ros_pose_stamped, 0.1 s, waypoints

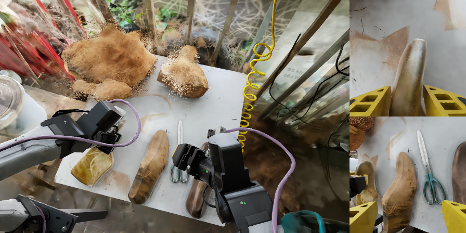R 292 -78 168, 35 52 -78, 5 -84 -54, 72. L 298 197 69, 32 6 -94, -17 -98 -12, 36. Camera 158 -73 762, 36 12 -93, 31 -95 0
right_pose: {position: {x: 0.2920, y: -0.0775, z: 0.1683}, orientation: {x: -0.944, y: 0.028, z: -0.176, w: 0.279}}
right_gripper: {position: 0.0722}
left_pose: {position: {x: 0.2980, y: 0.1969, z: 0.0687}, orientation: {x: -0.982, y: 0.092, z: -0.161, w: 0.046}}
left_gripper: {position: 0.0364}

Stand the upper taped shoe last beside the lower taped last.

right_pose: {position: {x: 0.2702, y: -0.0399, z: 0.1738}, orientation: {x: -0.931, y: 0.047, z: -0.195, w: 0.304}}
right_gripper: {position: 0.0725}
left_pose: {position: {x: 0.2673, y: 0.2062, z: 0.0719}, orientation: {x: -0.992, y: 0.060, z: -0.112, w: -0.023}}
left_gripper: {position: 0.0000}
